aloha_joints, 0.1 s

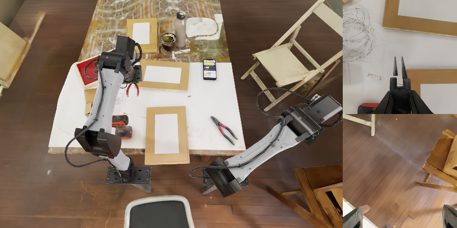R joints -58 60 80 -70 0 -10, 135 -445 304, 33 -54 -77, -76 -64 12, 75. L joints -9 92 107 -78 -6 -12, 358 190 294, 46 3 -89, 7 -100 0, 18. Camera -148 2 933, 46 3 -89, 2 -100 -2
[-0.155, 1.611, 1.870, -1.364, -0.103, -0.201, 0.18, -1.010, 1.050, 1.389, -1.222, 0.004, -0.177, 0.77]

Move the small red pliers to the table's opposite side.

[0.124, 1.611, 1.844, -1.356, -0.013, -0.018, 0.00, -1.010, 1.050, 1.389, -1.222, 0.004, -0.177, 0.76]
